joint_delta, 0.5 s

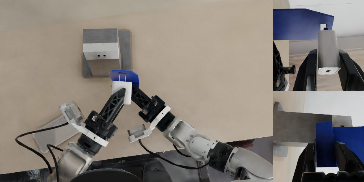R joints -31 -57 62 -19 -44 14 -26, 296 -27 115, 72 70 4, -10 4 99, 25. L joints -4 10 -26 -52 -98 4 38, 256 -16 219, 80 -59 10, -11 3 99, 23. Camera 81 -36 935, 24 -1 -97, -6 -100 0

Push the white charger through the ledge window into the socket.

R500500499500500500501475 L458497519536477494507477
